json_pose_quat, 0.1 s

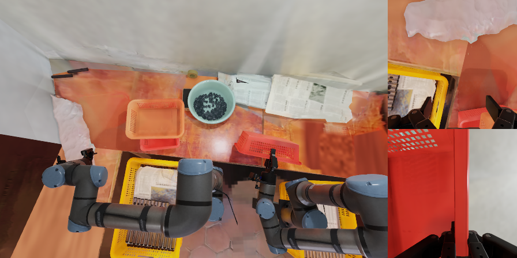R 322 -36 241, 99 -9 14, -14 2 99, 12. L 159 854 259, 25 6 -97, 94 24 26, 88. Camera 120 356 1231, 27 3 -96, 12 -99 0
{"right": {"position": [0.322, -0.036, 0.241], "rotation": [0.560, 0.483, 0.441, 0.509], "gripper": 0.012}, "left": {"position": [0.159, 0.854, 0.259], "rotation": [0.081, 0.607, 0.783, 0.103], "gripper": 0.088}}

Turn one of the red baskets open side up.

{"right": {"position": [0.321, -0.035, 0.249], "rotation": [0.482, 0.556, 0.513, 0.442], "gripper": 0.000}, "left": {"rotation": [0.081, 0.606, 0.784, 0.103]}}
